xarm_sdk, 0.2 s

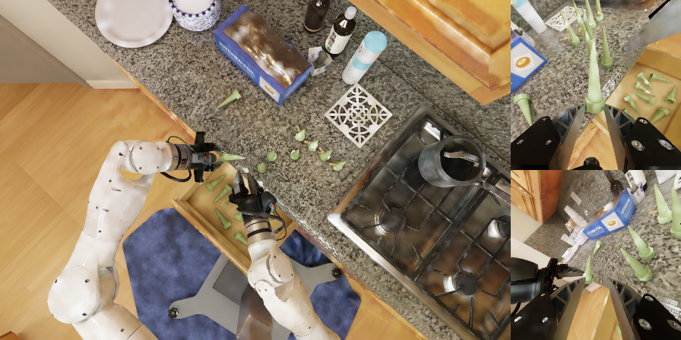R 470 334 97, 65 67 -36, 29 -66 -69, 38. L 490 430 61, 41 -43 -80, -87 -45 -21, 29. Camera 397 250 952, 13 7 -99, 51 -86 0
right.set_servo_cartesian([469.8, 333.5, 96.6, -117.5, -38.9, -26.4])
right.set_gripper_position(376)
left.set_servo_cartesian([489.8, 429.6, 61.1, -165.5, -33.7, -71.1])
left.set_gripper_position(287)

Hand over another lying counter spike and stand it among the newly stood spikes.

right.set_servo_cartesian([454.3, 351.0, 93.2, -113.9, -35.5, -28.7])
right.set_gripper_position(381)
left.set_servo_cartesian([479.6, 411.4, 62.1, -166.4, -38.1, -72.1])
left.set_gripper_position(0)
